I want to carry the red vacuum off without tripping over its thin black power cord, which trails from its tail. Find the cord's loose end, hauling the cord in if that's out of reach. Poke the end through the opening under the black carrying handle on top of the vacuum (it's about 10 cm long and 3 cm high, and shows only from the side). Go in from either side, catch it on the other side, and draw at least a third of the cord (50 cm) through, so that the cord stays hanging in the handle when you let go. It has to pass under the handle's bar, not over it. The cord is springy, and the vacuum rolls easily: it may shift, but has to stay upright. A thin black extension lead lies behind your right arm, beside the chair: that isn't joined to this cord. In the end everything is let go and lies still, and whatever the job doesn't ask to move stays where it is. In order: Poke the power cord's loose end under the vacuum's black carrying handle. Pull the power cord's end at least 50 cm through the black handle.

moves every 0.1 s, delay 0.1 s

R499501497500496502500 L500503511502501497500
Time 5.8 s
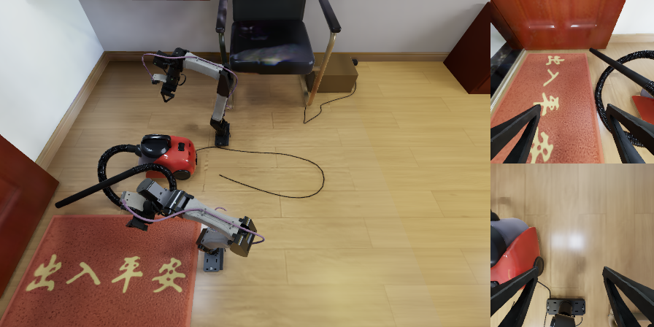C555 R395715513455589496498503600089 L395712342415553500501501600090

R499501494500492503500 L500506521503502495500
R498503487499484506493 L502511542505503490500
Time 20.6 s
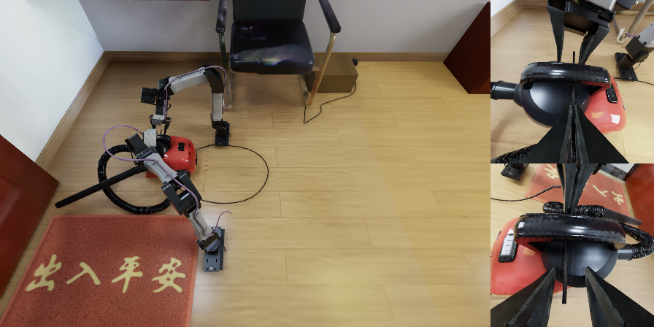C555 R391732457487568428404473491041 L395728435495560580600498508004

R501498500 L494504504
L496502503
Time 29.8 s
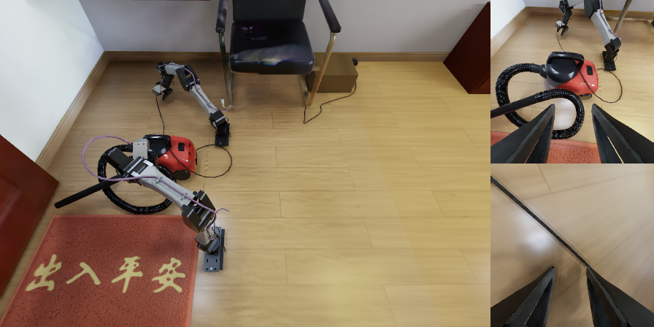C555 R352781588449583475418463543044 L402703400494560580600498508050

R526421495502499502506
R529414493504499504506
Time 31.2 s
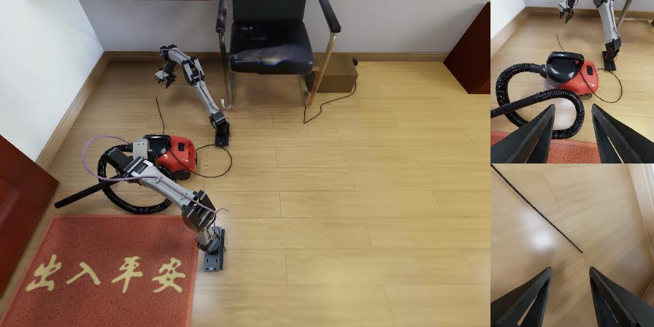C555 R364750585448582477418460542052 L402703400494560580600498508050

R501497498
R500503499
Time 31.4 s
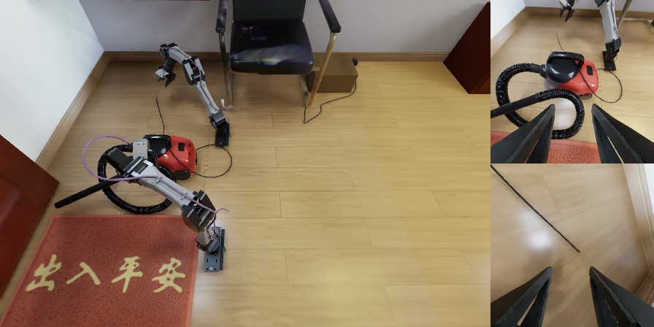C555 R365748584447582477419459542052 L402703400494560580600498508050

R499505500
R499504501
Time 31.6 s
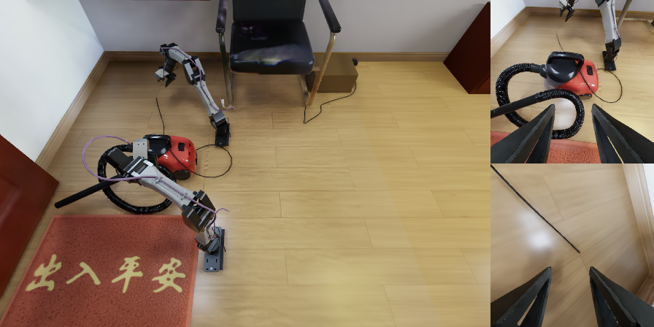C555 R365748584447582477419459542052 L402703400494560580600498508050

R499503501
R499503501
R499503501
R499503501
R499503501
R499503501
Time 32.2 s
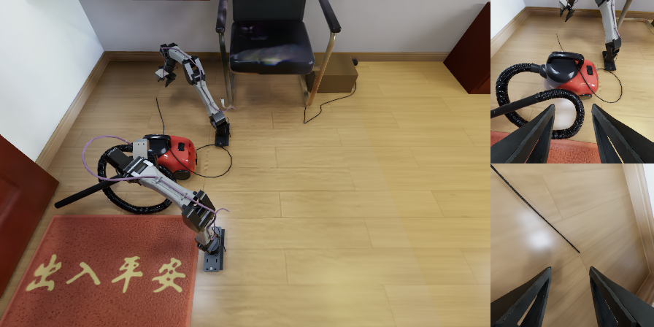C555 R365748584447582477419459542052 L402703400494560580600498508050

R500503501
R500503500
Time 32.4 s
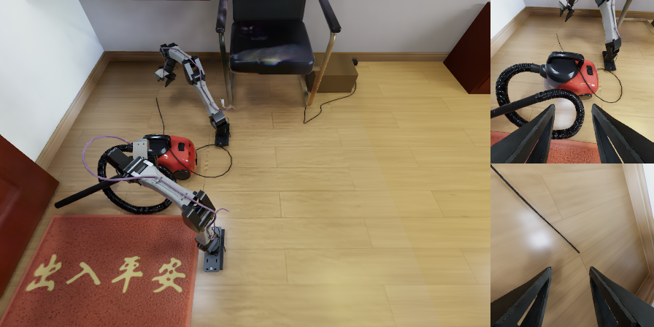C555 R365748584447582477419459542052 L402703400494560580600498508050

R500503500
R500503500
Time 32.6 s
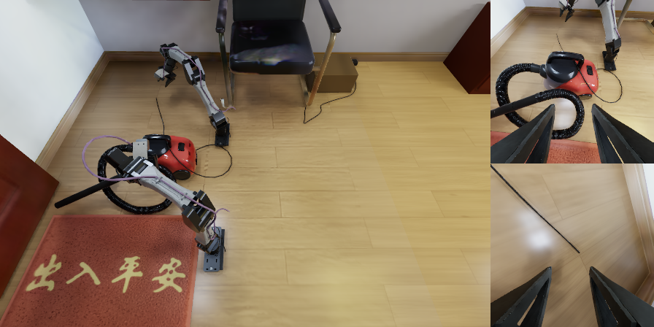C555 R365748584447582477419459542052 L402703400494560580600498508050

R500503500
R500503500
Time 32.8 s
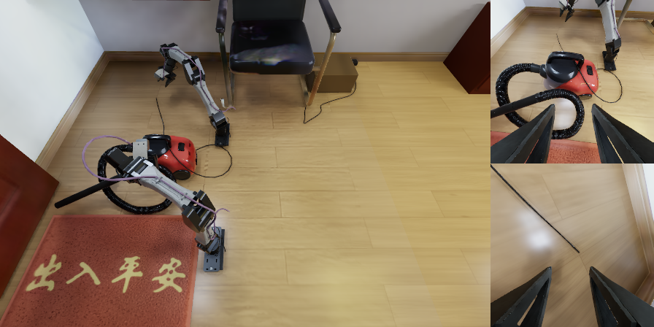C555 R365748584447582477419459542052 L402703400494560580600498508050

R500503500
R500503500
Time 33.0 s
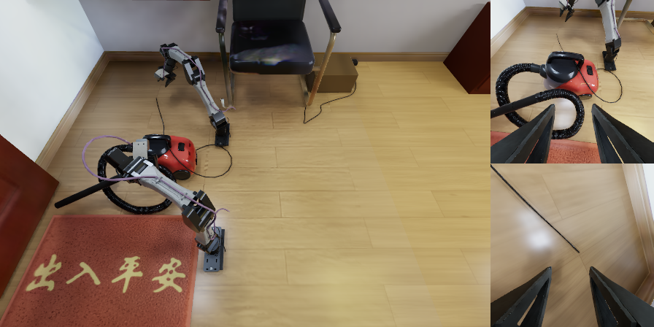C555 R365748584447582477419459542052 L402703400494560580600498508050

R500503500
R500503500
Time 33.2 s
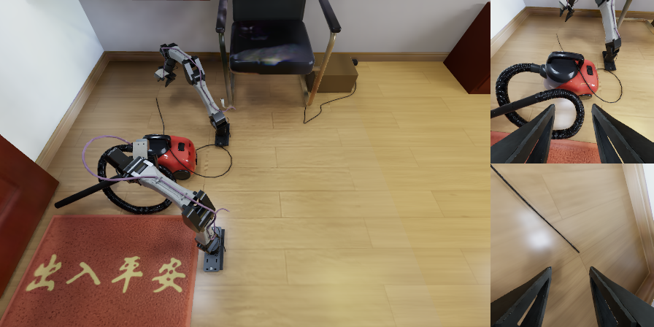C555 R365748584447582477419459542052 L402703400494560580600498508050

done
